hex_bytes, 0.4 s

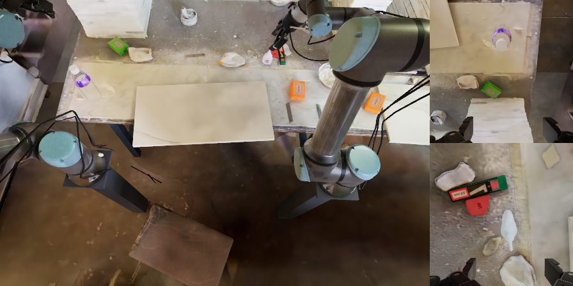R 265 891 898, -41 91 9, -22 0 -98, 87. L -555 591 709, 2 88 48, -100 0 4, 88. Camera 1015, 1 91 41, 100 -1 0

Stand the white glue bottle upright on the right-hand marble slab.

84581A89B7EE7FE7D4404800800800800800800000
